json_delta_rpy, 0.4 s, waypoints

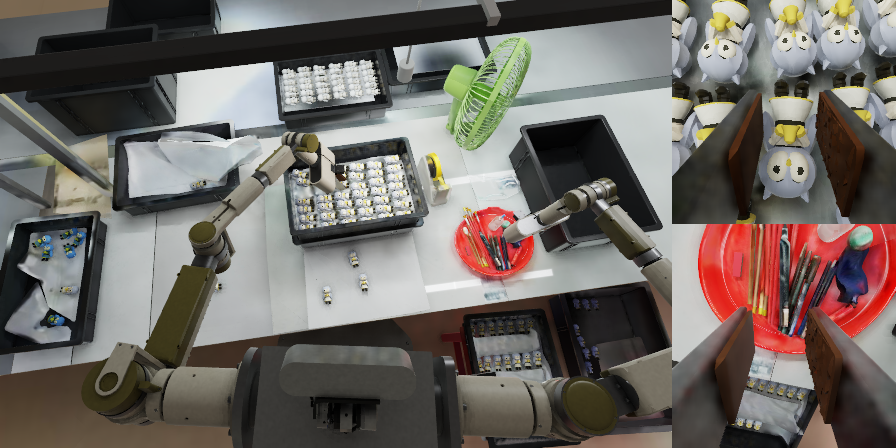R 448 -506 202, 8 3 -100, 40 -91 0, 27. L 661 22 128, 2 -50 -87, -100 -6 1, 27. Camera 40 7 1273, 38 3 -93, 3 -100 -2

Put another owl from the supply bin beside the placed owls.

{"right": {"position": {"x": 0.0, "y": 0.1, "z": 0.0}, "grip": 0.33}, "left": {"position": {"x": -3.5, "y": 115.5, "z": 87.1}, "rotation": {"roll": 0.1, "pitch": -0.4, "yaw": 0.3}, "grip": 0.18}}
